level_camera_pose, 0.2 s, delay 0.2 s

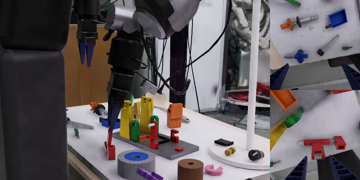R -64 311 1015, -14 99 -4, 18 -2 -98, 44. L -164 184 1312, 1 100 -4, 32 -4 -95, 103. Camera 385, 0 21 98, 100 0 0
R484578504486599496518498402044 L459546578501600496532496405103

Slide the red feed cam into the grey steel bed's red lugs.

R483581503486599495518498402044 L459546578502600496532496405103
